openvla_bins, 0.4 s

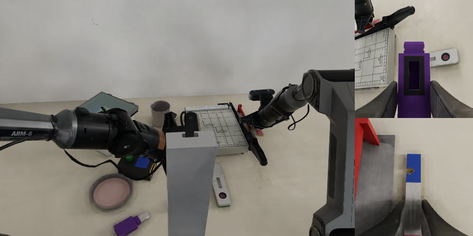R 285 22 984, -5 28 96, 100 -6 7, 15. L 33 85 625, 57 28 77, 8 92 -39, 31. Camera 603, 0 -79 -62

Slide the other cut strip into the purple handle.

128 128 128 129 128 128 14 128 128 128 128 128 128 0
